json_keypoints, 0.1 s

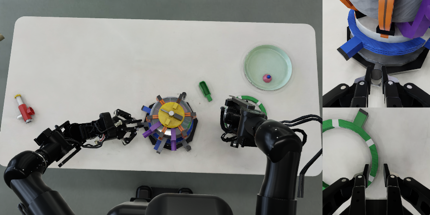R 338 -250 51, -6 -25 -97, -97 24 0, 29. L 355 123 46, 29 -76 -59, -93 -35 0, 18. Camera 140 29 1358, 21 1 -98, 5 -100 0
{"right": {"points": [346.1, -220.3, 167.1, 362.0, -255.6, 50.9, 314.8, -243.9, 51.1]}, "left": {"points": [321.1, 214.1, 116.2, 337.5, 116.6, 45.5, 373.5, 130.3, 45.5]}}

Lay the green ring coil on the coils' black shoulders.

{"right": {"points": [346.3, -221.9, 159.9, 362.9, -257.4, 43.7, 314.3, -245.4, 43.9]}, "left": {"points": [321.0, 214.0, 116.2, 337.5, 116.6, 45.5, 373.1, 130.1, 45.5]}}
